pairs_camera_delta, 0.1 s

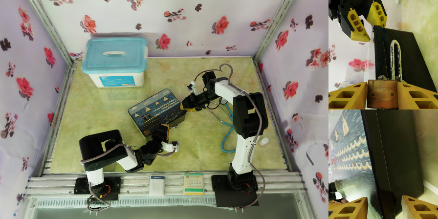R 101 -5 1013, -76 42 50, 60 17 78, 35. L 13 91 956, 48 -65 59, 7 70 71, 29. Camera 960, 0 -49 -87

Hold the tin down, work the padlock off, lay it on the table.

R: position x=-2 y=+28 z=+3 rotation rx=-6.3 ry=+1.8 rz=-2.0 grip=-2 | L: position x=+2 y=+0 z=-8 rotation rx=+1.4 ry=+3.4 rz=+5.9 grip=-29
